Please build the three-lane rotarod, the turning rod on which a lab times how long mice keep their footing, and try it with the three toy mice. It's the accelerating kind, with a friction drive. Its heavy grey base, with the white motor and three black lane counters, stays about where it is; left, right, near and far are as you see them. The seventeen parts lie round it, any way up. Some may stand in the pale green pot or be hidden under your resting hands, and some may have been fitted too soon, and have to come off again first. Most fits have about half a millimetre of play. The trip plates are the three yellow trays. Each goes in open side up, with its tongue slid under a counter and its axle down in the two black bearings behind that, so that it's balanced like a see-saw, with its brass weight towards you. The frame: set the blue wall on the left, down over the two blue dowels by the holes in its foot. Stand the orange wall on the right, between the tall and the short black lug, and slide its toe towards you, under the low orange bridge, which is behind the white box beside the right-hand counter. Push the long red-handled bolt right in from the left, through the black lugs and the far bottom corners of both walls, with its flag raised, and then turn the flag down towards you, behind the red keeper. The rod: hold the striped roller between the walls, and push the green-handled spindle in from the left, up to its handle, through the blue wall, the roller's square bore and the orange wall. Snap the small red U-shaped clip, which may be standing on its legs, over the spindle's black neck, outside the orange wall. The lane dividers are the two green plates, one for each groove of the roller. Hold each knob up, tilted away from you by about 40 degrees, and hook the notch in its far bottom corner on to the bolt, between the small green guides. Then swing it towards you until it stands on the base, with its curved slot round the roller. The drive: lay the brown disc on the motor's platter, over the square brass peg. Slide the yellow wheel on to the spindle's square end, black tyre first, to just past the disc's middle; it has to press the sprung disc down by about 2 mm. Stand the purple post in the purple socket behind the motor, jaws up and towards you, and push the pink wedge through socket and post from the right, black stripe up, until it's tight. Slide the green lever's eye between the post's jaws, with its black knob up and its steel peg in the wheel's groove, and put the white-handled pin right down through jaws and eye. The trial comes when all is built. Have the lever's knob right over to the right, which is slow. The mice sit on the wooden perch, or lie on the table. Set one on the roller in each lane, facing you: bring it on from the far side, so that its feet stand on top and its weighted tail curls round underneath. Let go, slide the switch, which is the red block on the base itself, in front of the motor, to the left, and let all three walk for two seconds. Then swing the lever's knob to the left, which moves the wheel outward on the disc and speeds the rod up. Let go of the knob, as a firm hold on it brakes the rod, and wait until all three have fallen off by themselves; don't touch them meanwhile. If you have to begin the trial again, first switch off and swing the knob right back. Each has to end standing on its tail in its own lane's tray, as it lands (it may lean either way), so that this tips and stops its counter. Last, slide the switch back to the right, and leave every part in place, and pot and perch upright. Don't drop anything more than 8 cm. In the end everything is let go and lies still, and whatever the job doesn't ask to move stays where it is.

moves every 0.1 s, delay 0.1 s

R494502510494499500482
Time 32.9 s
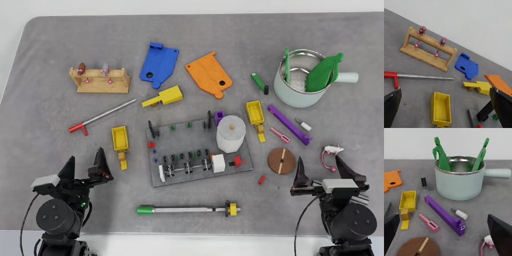C565 R573683313493520598600504507088 L428681316501518598589456507089

R487505519488498500482
R483499528486498500489
R482494532486498501500
R481495534484499500500
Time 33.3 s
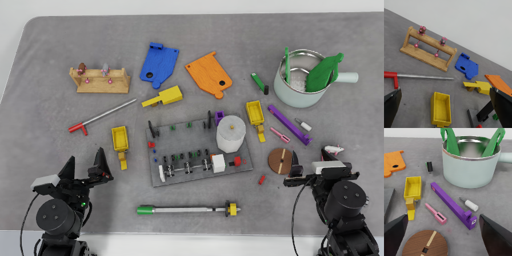C565 R568686320489539592599504510071 L428681316501518598589456507089

R480497532482498499500
R480501531481498498500
R481504529480498498500
R480507528479498498500
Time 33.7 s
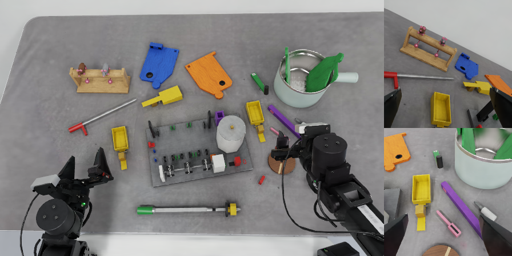C565 R560685333487559580599505512071 L428681316501518598589456507089

R480508527479497497500
R480511526478497497500
R481513525478497496500
R481517524478497495500
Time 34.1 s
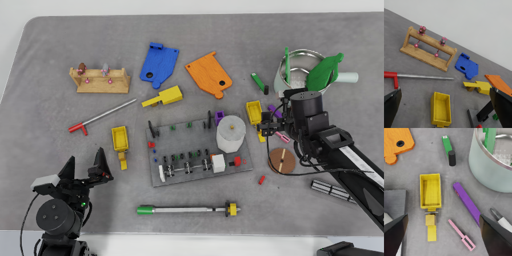C565 R553687345487578561599505514071 L428681316501518598589456507089

R482520522478497495500
R490516511485498497500
R493517507487498496500
R492517509487498496500
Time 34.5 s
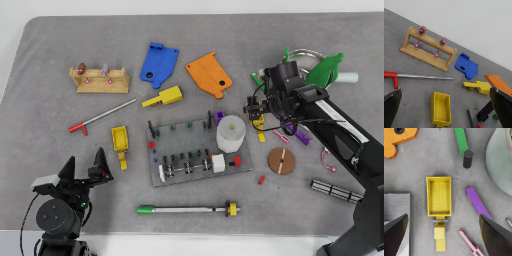C565 R547692354489590543599504517071 L428681316501518598589456507089

R491519511487498496500
R496515503490499497500
R498513500492499497500
R498513500492499497500
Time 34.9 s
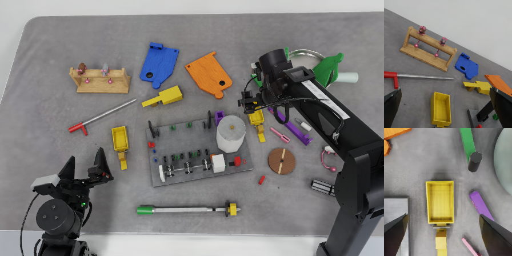C565 R545697358493595531599502517071 L428681316501518598589456507089

R498515501492498497500
R499514500493498498500
R499512500494498498500
R498511500494499498500
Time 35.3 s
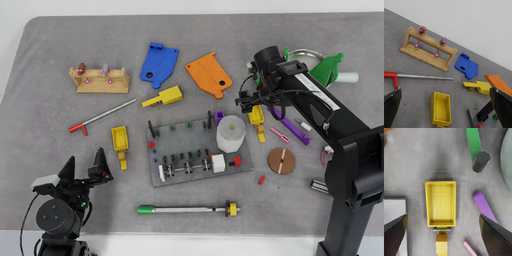C565 R544700359494597524598501518071 L428681316501518598589456507089

R499512499494499498500
R500511498494499498500
R500508498496499498500
R500506498497499499500
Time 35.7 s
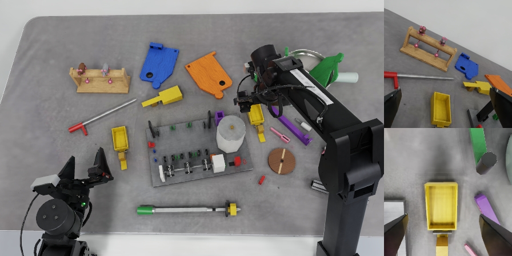C565 R544703360496598520598501518071 L428681316501518598589456507089

R500504498
R500505498
R500505498
R501505498
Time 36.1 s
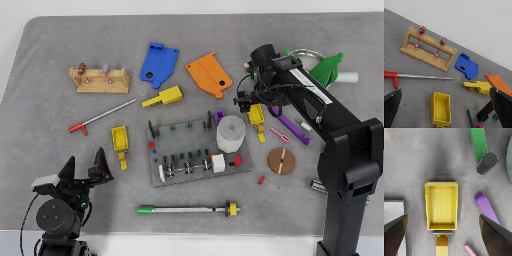C565 R544703360496598519598501518071 L428681316501518598589456507089

R500503498
hold
hold
hold
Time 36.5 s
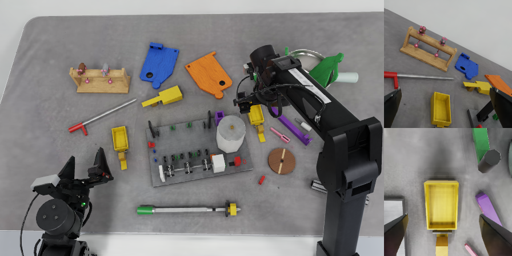C565 R544704359496598517598500519071 L428681316501518598589456507089

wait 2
R499508501500499500483
R498514502501499500483
R498513501501499500490
R498511502
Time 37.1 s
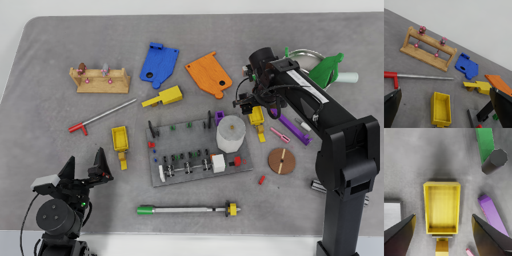C565 R543707359496598517598500520055 L428681316501518598589456507089

R499510503
R500511503
R500508502
R500506502
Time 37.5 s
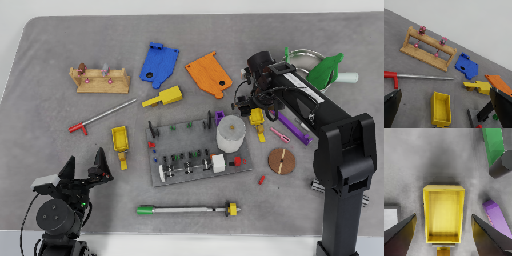C565 R543710360496598518598500520055 L428681316501518598589456507089

R500507501
R500507501
R500506501
R500506501
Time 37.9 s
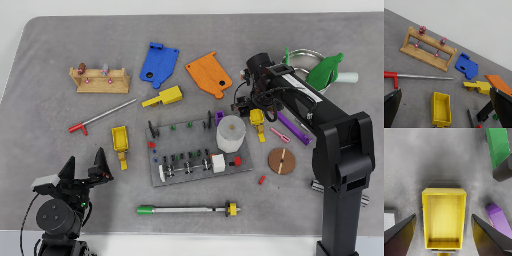C565 R543712360496598518598500520055 L428681316501518598589456507089

R500505501
R500505500
R500503500
R500502500
